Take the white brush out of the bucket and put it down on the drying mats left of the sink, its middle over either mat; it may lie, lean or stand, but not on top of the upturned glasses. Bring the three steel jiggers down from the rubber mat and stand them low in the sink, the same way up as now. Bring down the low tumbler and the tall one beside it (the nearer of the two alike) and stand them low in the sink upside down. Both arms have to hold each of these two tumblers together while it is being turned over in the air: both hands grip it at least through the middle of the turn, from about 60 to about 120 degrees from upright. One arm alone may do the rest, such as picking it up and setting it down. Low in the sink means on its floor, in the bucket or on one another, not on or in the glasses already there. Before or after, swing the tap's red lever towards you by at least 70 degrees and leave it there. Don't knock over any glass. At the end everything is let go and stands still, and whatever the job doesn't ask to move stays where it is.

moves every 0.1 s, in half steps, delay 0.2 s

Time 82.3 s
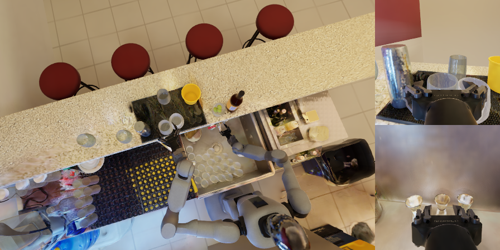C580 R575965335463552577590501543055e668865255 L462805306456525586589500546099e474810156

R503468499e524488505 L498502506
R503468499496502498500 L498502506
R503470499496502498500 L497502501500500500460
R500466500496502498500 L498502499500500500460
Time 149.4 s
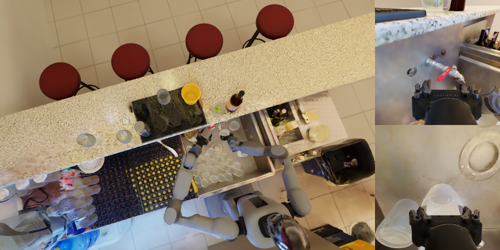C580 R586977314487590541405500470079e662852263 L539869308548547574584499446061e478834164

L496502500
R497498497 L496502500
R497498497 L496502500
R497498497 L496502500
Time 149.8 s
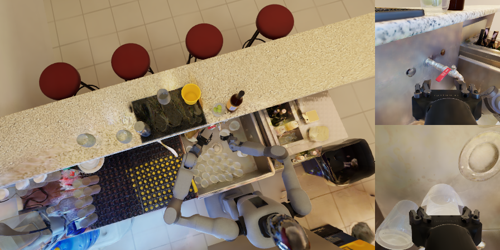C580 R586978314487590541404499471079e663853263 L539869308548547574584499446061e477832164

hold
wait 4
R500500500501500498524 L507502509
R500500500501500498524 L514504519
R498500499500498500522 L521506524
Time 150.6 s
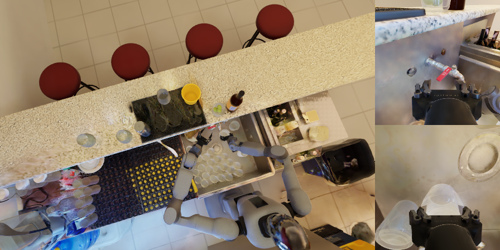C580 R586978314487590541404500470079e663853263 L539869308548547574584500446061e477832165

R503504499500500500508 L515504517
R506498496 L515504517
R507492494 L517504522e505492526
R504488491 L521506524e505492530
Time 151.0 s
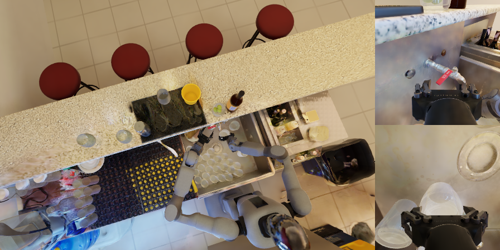C580 R585977314487590541405500470102e662853263 L541870312547547574584500446061e478834169

R502490494e516504498 L514504519
R500490494e516506498 L517504518
R502490490 L518504520
R502488490 L521504524
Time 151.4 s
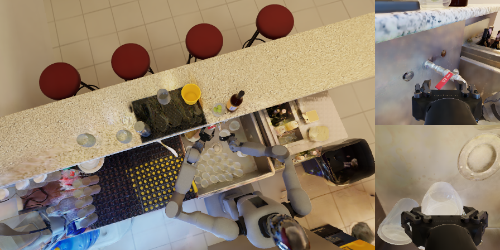C580 R586975313487590541405500470102e664852263 L544872316547547574584500446061e479833173

R500490494 L515504517e504490523
R500488494 L508502497500494500500e496486498
R501488492 L502500479500488500500
R500486494 L507500468500488500500
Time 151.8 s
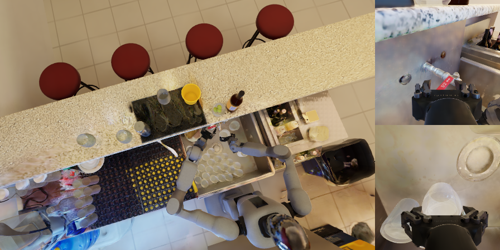C580 R587973311487590541405500470102e667852263 L547872319547547575585499447061e480833177

R502488494 L514500471500492500500
R502488494 L516500472500490500500
R502488494e514504497 L518500471498488499500
R500486494e514504497 L524500467498490499500e493490484
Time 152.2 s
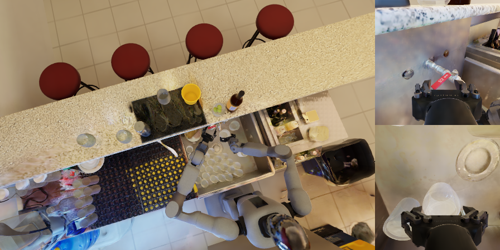C580 R587971310487590541405500470102e668851264 L546872315539547579590500456061e479833172

R502492490 L527500470500492500500e494488489
R502492490 L531500472500492500500
R503488493 L535498473499490497500
R502484496 L540498471499490497500
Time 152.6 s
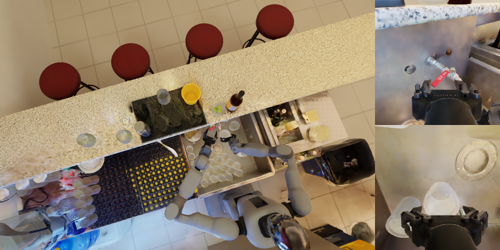C580 R587968309487590541405500470102e670851264 L547873310530547583594501465061e478832169

R502486496 L538498475501494498500
R503484497 L543498479501494498500
R506482500 L547496480499492497500
R506478502 L551496480499492497500e508504527
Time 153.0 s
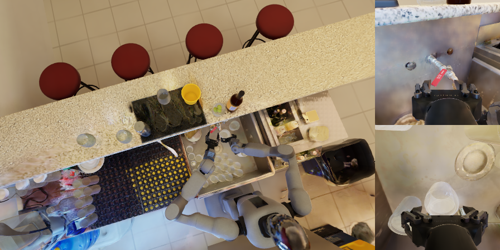C580 R588965309487590541405500470102e672849264 L549872307522547585597501475061e478833169

R506482500 L551496482500494496500e507502526
R504482500 L553496487502494496500
R506482500 L557494489501494498500
R506480500 L560494490499494497500
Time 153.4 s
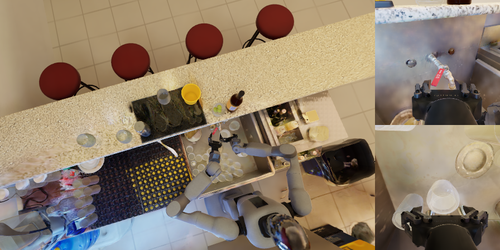C580 R589962309487590541404500470102e674848265 L553872304514547587599501483061e479834173

R506482500 L544496492499492497500
R508480501 L543496496
R509476504 L544496498501500498500
R511474505 L541496500501498498500
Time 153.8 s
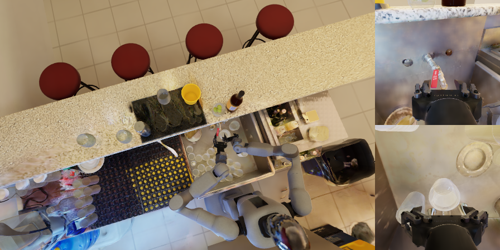C580 R590958309487590541405500470102e677845266 L561871303507547588600501491061e483839181

R506482502 L535498499
R506484502 L521494487
R507480503 L507488477e490484492
R510476506 L503484471e486480486
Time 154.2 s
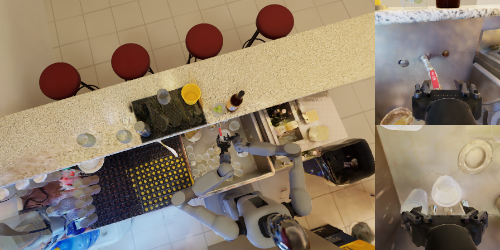C580 R592954310487590541404500470102e679843266 L566871304506547588600500493061e486841186

R509480506 L500484478
R511474505 L495478465
R515466506 L489466452
R511470509 L491462459500502500522
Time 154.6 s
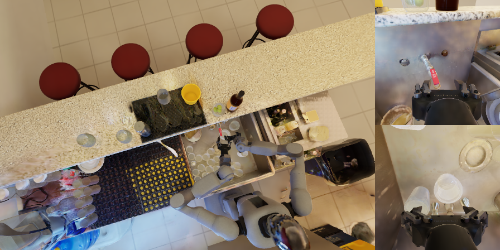C580 R594950311487590541405500470102e682840267 L565868299507547588600500493061e484838183

R507482505 L497470471500502500522
R504488500 L494476478502502501516
R504488500 L496478479502502501505
R504488502 L496478479
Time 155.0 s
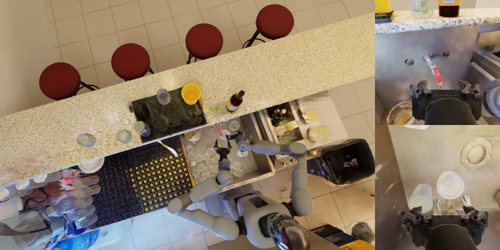C580 R596945313487590541405500470102e684838267 L563863292506547588600500493080e481834178

R506490502 L496476479
R506490502 L496478479
R504492502 L498482484
R502492501 L499486487500502500520
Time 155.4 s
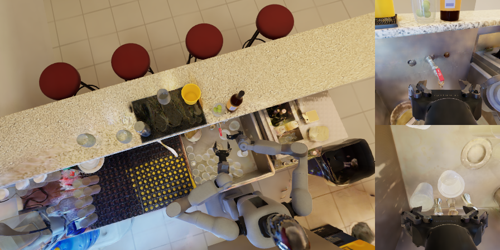C580 R597942313487590541405500470102e686836267 L561859288507547588600500493082e479832174

R503492499 L496486488500502500520
R504492500 L499484487500502500514e492478488
R504494500 L499484487e493478491
R504494502 L501486487
